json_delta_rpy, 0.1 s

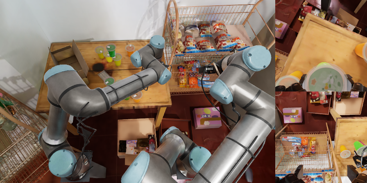R 371 -385 408, 47 1 -88, -1 100 1, 88. L 533 -140 145, 0 0 -100, -42 91 0, 75. Camera -91 -28 1066, 48 -1 -88, -2 -100 0

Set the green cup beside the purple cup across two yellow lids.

{"left": {"position": {"x": 0.2, "y": -0.4, "z": 0.1}, "grip": 0.40}}
